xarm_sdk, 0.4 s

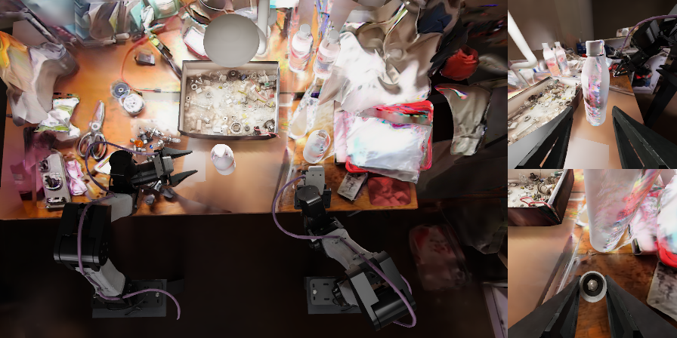R 317 -219 53, 75 1 -66, 1 -100 1, 32. L 361 121 140, 26 -96 -10, -97 -25 -6, 52. Camera 83 -57 1254, 22 0 -97, -2 -100 0
right.set_servo_cartesian([316.7, -218.8, 53.3, 179.3, -48.5, 1.4])
right.set_gripper_position(301)
left.set_servo_cartesian([360.6, 121.2, 140.3, -145.8, -83.4, -109.5])
left.set_gripper_position(492)

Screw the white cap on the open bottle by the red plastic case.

right.set_servo_cartesian([347.3, -170.1, 131.3, 196.0, -46.7, -6.3])
right.set_gripper_position(0)
left.set_servo_cartesian([349.3, 115.3, 205.7, -78.7, -78.6, -166.5])
left.set_gripper_position(493)
